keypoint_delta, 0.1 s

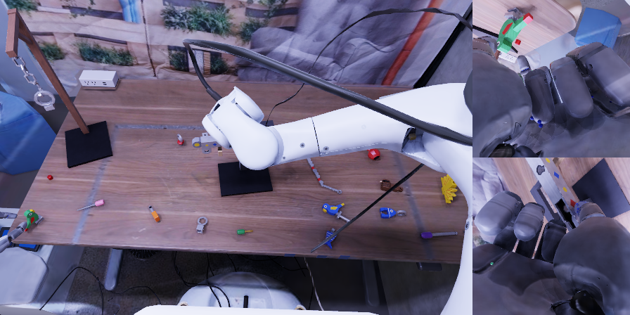R 21 610 495, 49 87 7, 14 0 -99, 18, tips -46 -151 237, -45 -177 237, -19 -135 143, 4 -133 146, 21 -137 140. L -622 814 355, 37 71 60, -85 0 52, 34, tips -82 145 217, -81 187 217, -35 141 113, -14 141 109, 7 145 107. Camera 881, 0 81 58, 100 0 0

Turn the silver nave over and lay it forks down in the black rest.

R500503503504499483499499519t500500500i500500500 L498507502496500504504499500t500500500i500500500
